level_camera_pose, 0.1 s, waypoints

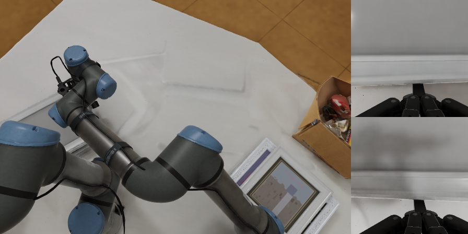R -346 1065 405, -9 98 -19, -52 11 84, 0. L -677 1066 200, 21 98 0, 52 -11 -85, 1. Camera 1148, 0 95 31, 100 0 0
R413766351491598481448511584000 L331766300521598500552489415001

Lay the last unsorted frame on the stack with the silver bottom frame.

R411768350490598481447511584000 L331769299521598500550489414000
